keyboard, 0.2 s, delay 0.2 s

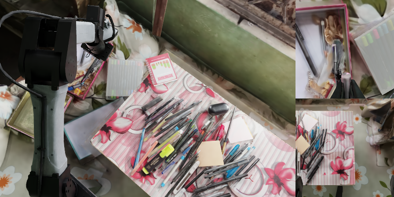R 346 356 -131, 28 89 36, 78 0 -62, 98. L -191 795 479, -8 95 29, 86 21 -46, 8. Camera 774, 0 94 34, 100 0 0

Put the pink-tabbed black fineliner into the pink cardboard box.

L> a9 f22 w6 x3
